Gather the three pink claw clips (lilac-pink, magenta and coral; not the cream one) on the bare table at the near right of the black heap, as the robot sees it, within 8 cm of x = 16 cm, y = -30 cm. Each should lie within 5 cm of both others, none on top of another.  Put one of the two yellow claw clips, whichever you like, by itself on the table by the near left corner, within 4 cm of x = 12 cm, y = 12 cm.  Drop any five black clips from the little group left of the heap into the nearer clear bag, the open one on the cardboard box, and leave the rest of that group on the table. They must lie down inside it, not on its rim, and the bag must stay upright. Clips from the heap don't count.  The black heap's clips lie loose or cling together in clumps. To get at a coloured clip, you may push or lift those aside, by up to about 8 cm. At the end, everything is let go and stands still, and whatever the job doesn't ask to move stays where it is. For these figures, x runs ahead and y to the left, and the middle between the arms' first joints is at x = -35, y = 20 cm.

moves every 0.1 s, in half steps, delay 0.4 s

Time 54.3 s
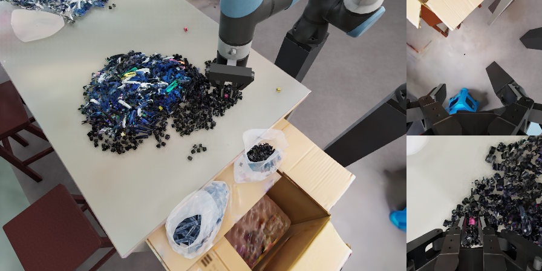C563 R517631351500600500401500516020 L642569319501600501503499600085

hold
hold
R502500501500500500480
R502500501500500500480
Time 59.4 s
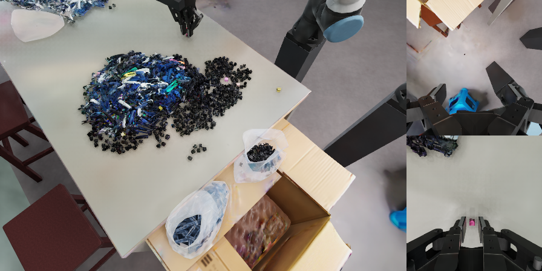C563 R486632422499600500419499558019 L642569319501600501503499600085

R498492499500500500514
R497494501
R498496499
R498496499
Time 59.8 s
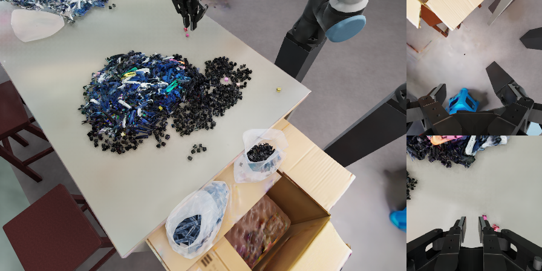C563 R489622416500600500419500558031 L642569319501600501503499600085

R498496499
hold
R503502486496496500500
R515514444485488506500
R536526388471476511500
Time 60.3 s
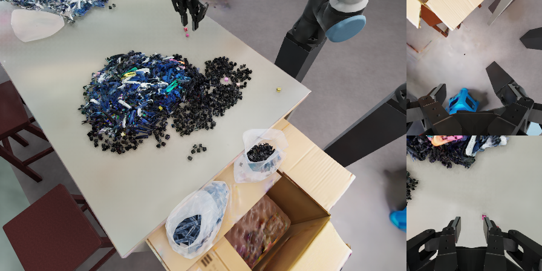C563 R489621416500600500419500558034 L642569319501600501503499600085

R562534340459464516500
R588530318453456520500
R606522319452452522500
R614512337453454520500
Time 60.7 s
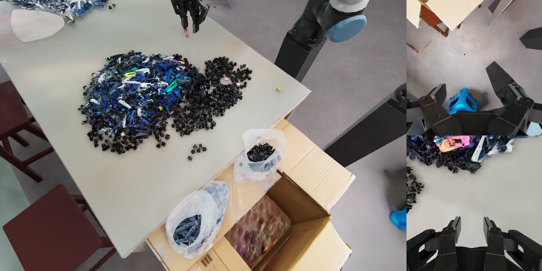C563 R491623407497600492415501553034 L642569319501600501503499600085

R604504372462462516500
R576500419475474509500
R538498464488488505500
R512500491
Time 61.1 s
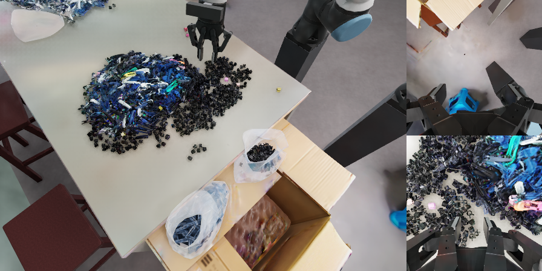C563 R508627375491592461404502526034 L642569319501600501503499600085

hold
R504502500
R504502502
hold
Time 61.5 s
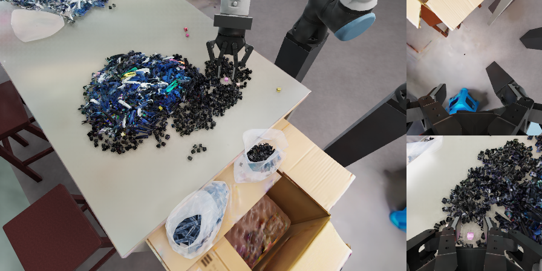C563 R517627365492586450401500516034 L642569319501600501503499600085

hold
hold
hold
R503510504500500500481
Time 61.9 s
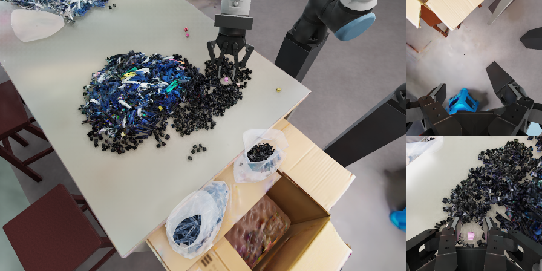C563 R517627365492586450401500515034 L642569319501600501503499600085

R506518510500500500481
R504522509500500500482
R502518505
R497518501
R499522502
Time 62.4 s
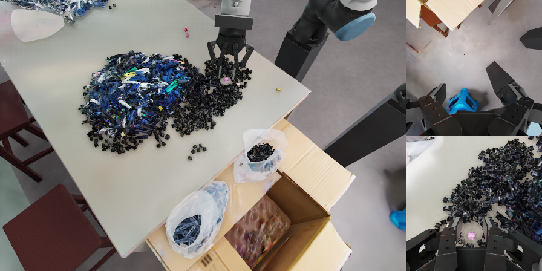C563 R518629366492586450401500515019 L642569319501600501503499600085

R499520502
R500512500
R499506506
R500506512
